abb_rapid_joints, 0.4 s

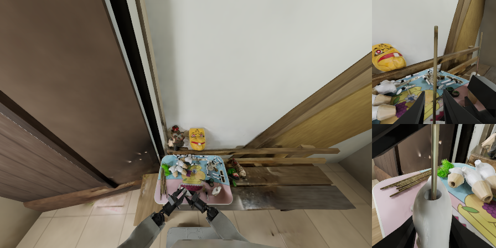R joints 13 -15 35 73 -1 27 17, 351 63 60, 59 79 -17, 80 -60 1, 35. L joints -16 35 -40 -87 20 -43 10, 344 72 162, 68 -73 11, -73 -68 1, 23. Torso joints -76. Base. Camera 156 60 957, 72 0 -70, 0 -100 0
T_ROB_R: MoveAbsJ [13.0,-14.9,35.1,73.0,-1.3,27.0,16.8], vmax, fine, tool0;
T_ROB_R: g_MoveTo 35.4;
T_ROB_L: MoveAbsJ [-15.9,35.0,-39.6,-86.8,20.1,-43.3,10.2], vmax, fine, tool0;
T_ROB_L: g_MoveTo 22.8;
Set_torso [-75.9];
Set_base [0.0,0.0,0.0];

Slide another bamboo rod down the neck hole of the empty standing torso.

T_ROB_R: MoveAbsJ [13.0,-14.9,35.1,73.0,-1.3,26.9,16.8], vmax, fine, tool0;
T_ROB_R: g_MoveTo 72.3;
T_ROB_L: MoveAbsJ [-19.9,36.9,-36.7,-89.5,20.7,-43.9,11.4], vmax, fine, tool0;
T_ROB_L: g_MoveTo 24.2;
